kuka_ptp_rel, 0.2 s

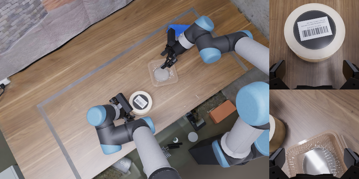R joints -199 -73 114 -124 -53 -65, 564 -147 122, 12 60 -79, 71 -61 -36, 85. L joints -196 -75 128 -152 -119 71, 467 128 79, 0 -50 -87, -100 0 0, 85. Camera 238 248 1252, 24 -16 -96, -57 -82 0

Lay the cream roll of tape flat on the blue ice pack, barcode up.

R: PTP_REL {A1 5.42, A2 -2.69, A3 3.09, A4 -1.85, A5 -2.53, A6 -9.80}
R: GRIP(84.9)
L: GRIP(85.0)
